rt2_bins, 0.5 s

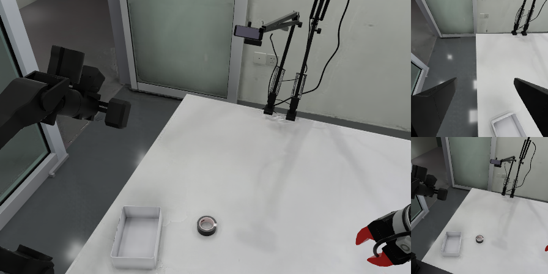R 355 -4 313, 77 -2 -64, -1 -100 2, 86. Camera -195 -447 809, 72 25 -65, 35 -94 3

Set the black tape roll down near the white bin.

0 145 98 104 133 156 104 0
